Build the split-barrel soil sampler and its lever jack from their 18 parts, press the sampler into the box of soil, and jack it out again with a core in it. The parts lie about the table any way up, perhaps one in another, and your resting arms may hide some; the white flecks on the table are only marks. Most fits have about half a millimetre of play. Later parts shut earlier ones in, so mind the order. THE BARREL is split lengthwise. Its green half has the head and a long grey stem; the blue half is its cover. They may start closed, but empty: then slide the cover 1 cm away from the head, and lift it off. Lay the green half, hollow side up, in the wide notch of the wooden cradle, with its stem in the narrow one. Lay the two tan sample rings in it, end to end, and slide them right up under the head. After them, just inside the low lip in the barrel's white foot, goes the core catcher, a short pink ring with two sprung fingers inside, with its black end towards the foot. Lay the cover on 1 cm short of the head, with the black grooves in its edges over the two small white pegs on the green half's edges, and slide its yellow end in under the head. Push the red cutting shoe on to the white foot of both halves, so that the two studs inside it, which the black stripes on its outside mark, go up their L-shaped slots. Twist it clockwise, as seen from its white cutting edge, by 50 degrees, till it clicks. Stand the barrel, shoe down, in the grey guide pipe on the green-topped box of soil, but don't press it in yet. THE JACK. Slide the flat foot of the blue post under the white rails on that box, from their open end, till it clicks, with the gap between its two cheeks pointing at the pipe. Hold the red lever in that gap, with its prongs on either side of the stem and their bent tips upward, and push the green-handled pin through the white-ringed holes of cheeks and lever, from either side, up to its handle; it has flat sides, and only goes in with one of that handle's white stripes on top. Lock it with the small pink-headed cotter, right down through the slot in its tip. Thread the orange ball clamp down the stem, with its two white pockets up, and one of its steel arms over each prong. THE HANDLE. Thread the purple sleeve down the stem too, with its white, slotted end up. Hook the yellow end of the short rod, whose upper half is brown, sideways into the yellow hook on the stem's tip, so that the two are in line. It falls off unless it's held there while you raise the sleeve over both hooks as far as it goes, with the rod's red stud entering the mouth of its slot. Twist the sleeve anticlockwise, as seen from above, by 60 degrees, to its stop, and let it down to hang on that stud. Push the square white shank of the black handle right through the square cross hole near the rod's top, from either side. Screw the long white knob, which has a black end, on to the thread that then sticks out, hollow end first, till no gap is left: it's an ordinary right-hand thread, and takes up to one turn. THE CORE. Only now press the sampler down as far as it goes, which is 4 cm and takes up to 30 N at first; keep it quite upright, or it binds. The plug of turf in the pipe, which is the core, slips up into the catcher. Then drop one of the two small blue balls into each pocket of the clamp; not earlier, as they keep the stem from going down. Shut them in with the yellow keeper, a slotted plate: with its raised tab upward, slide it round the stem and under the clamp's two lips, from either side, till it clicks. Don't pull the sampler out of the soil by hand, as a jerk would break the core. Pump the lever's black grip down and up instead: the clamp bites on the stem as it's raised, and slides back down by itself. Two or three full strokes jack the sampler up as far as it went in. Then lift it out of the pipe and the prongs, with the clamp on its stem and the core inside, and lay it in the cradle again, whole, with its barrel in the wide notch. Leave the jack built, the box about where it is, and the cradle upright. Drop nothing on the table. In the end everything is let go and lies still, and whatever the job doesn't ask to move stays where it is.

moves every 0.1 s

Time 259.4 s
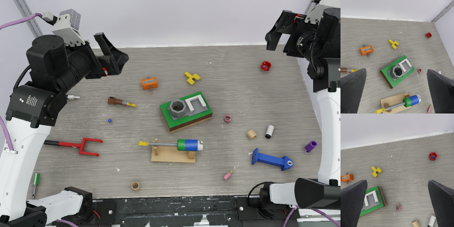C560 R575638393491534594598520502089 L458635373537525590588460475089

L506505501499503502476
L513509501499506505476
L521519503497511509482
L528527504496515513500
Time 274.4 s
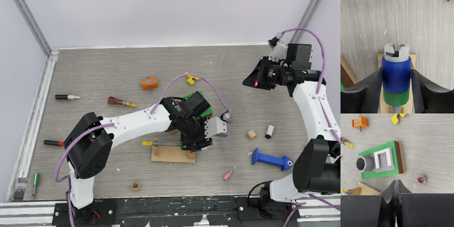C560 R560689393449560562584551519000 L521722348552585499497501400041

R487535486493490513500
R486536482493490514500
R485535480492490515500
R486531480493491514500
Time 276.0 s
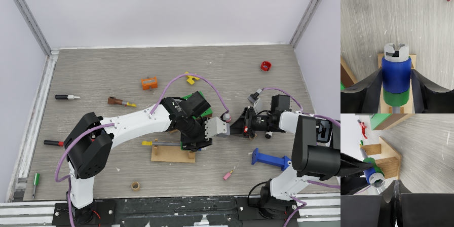C560 R546726362413541526544590505000 L521722348552585499497501400041

R484503468492498518500
R484500472492498517500
R483500472492498516500
R484498476493498514500
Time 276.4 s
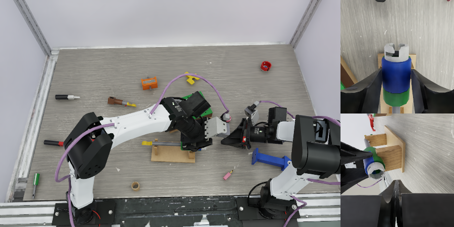C560 R543729354409534524535594498000 L521722348552585499497501400041

R483497483495498511500
R482495488496498509500
R482494491497499507500
R485494494498499506500
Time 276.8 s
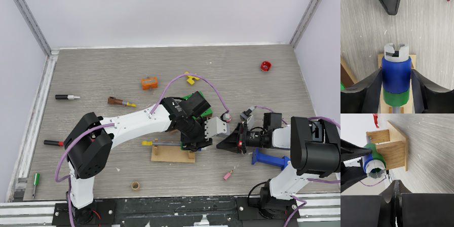C560 R539730351408531522531595495000 L521722348552585499497501400041

R487494495498500505500
R488493497499499505500
R488493496499499504500
R489494496499499504500
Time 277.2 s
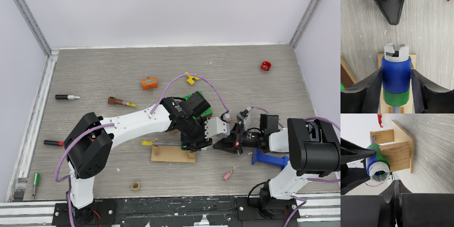C560 R536729350407528522528596495000 L521722348552585499497501400041

R492496496499499503500
R495497496
R497499496
R498500495
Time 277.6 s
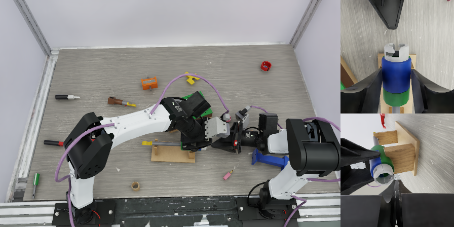C560 R534728351406526523526596496000 L521722348552586499497501400041

R498501494497499501500
R498502493497499501500
R498502493497499501500
R498501495
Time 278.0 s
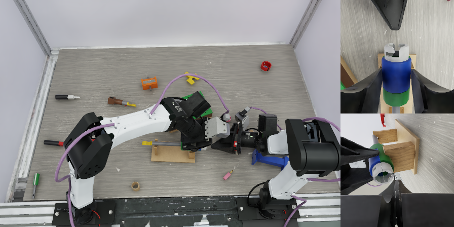C560 R534728350406527522526596494000 L521722348552586499497501400041

R499500498
hold
hold
hold
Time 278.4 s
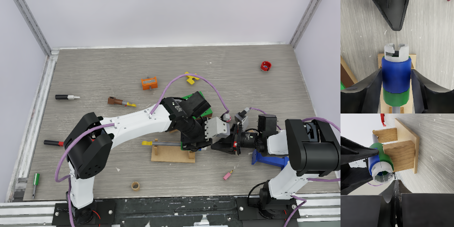C560 R534728349406527521526596493000 L521722348552586499497501400041

L499500499500500501514
L499500499500500501507
L499500499500500501505
L498500497
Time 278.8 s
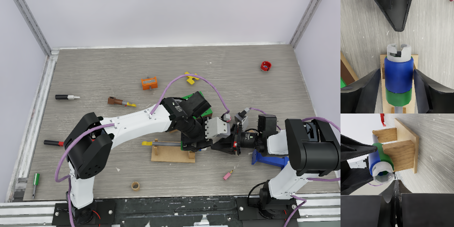C560 R534728349406527521526596493000 L522722349552585501496503400048

L498500497
L498500497
L498500497
L498500497
L498500497
L498500497
L499500498
hold
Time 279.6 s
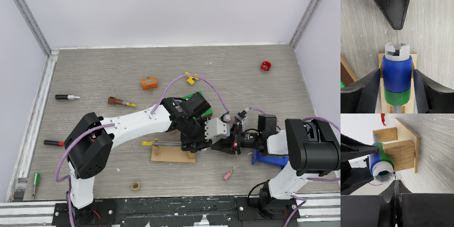C560 R534728349406526521525596493000 L521722348551586500496502400047

hold
L501498500
L502497500
L501498499
L501498499
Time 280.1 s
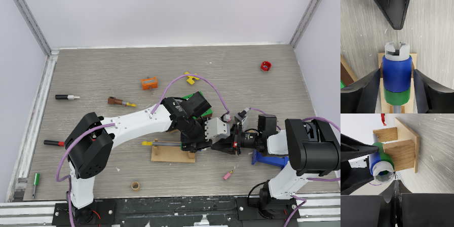C560 R534728349406526521525596493000 L521722348550586500496502400047

hold
hold
R498500501 L500498501
R496500501 L500497502
R494500501 L500496502
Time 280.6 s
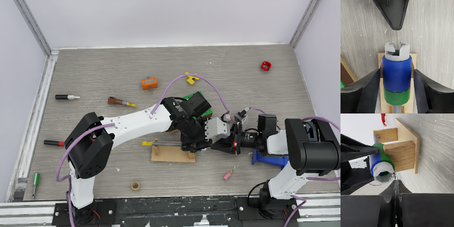C560 R534728350406526521525597494000 L521722348551586500496502400047

R492500500 L500496500500500498500
R491500500 L500497500
R491501499 L500498499
R492503499498502498500 L500498499
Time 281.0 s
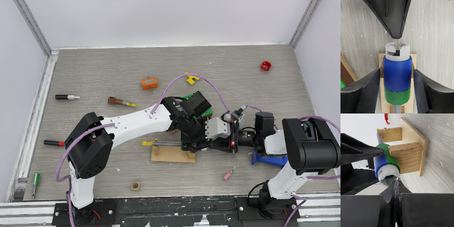C560 R531726350405524519523597497000 L521721348551586500496502400047

R494505498497503498500 L500498499
R496506499497503498500 L499498499
R498506499497503498500 L499498500
R499506500497503497500
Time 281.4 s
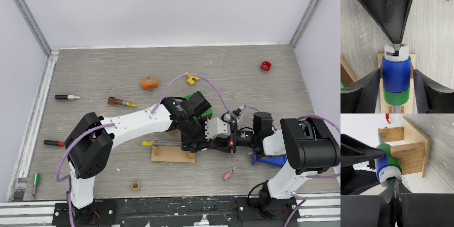C560 R530726349405523519523597496000 L521722348551586499496501400047

R500506500498503497500 L499498500
R500506500498503497500 L500497501
R500506499498503497500 L500496502
R500505499498503498500 L501495502
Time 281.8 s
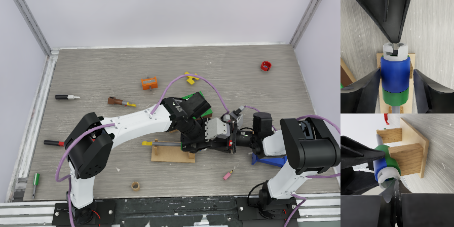C560 R530727349405525520524597495000 L521722347551586499496501400047

R500504499498502498500 L500496502
L500498501
hold
hold
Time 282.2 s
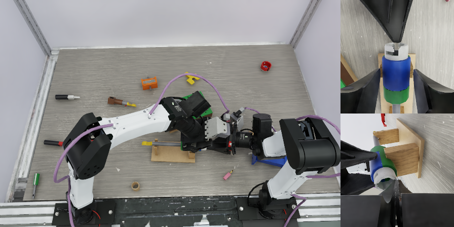C560 R530728349406527521526596493000 L521721348552585500496502400047

hold
L499502501
L499502501
hold
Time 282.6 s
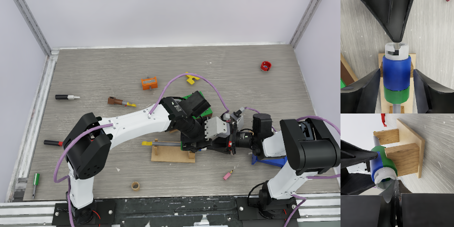C560 R530728349406527521526596493000 L521721348552585500496502400047

hold
hold
hold
hold
L501502498
L501503497500501501500
L501503497
L502502498
L501502498
L501502498
L501502498
L501502498
L501502498
L501502498
L501502500
L500502500
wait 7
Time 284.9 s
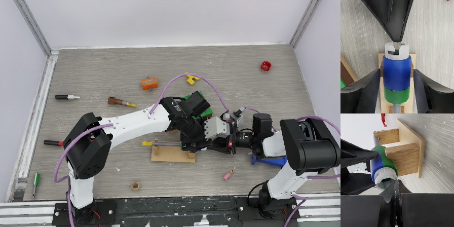C560 R530728349406527521526596493000 L521721348552585500496502400047

L500501500500500501483
L500501501500500501483
L500500501500500500488
L500500501500500500491
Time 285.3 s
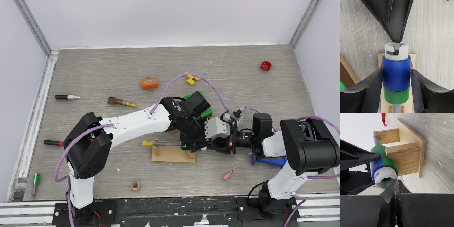C560 R530728349406527521526596493000 L521721348552586499496501400041

L500500501500500500491
L500500501500500500491
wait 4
L503498501
R499500500 L505496501501501499490
R499501501 L507495502
R499501500 L507496502
R498501500499499500500 L508497501
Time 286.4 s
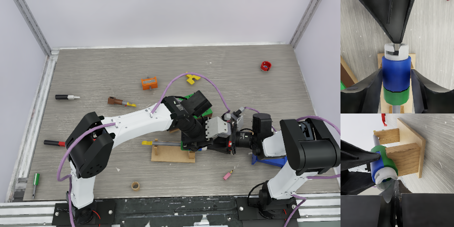C560 R529728349406526521526596494000 L522721348551586498496500400041

R499501500 L508498501502501498490
R499502500 L508498500
R500503499 L508499500
R500503499 L508499500
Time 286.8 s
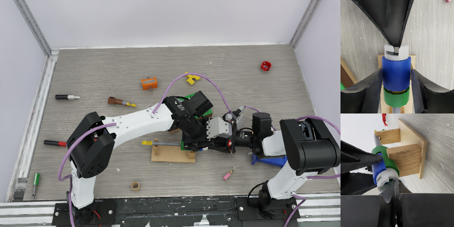C560 R529727350406526520526597495000 L522721348551586499496501400041

R500503498 L507500500
R500503498 L506500500
R500503498 L506500500
R500503499 L505499500
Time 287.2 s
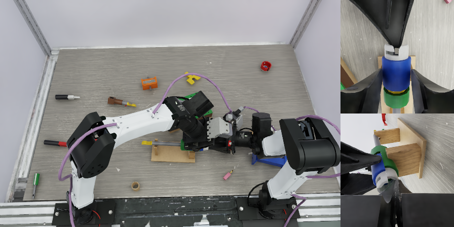C560 R529728349406526520526596494000 L523721348551586499495501400041

L505499500
L505500500
L503500501
L503500501
L502500501
L502500501
L502500501
L502500501
L502500501
L502500501
L502500501
L502500501
L502500501
L504495503501500498490
L505490506501500497490
L505488506501500497490
L505486506501500497490
L504484505
L502482504500500498490
L502481503
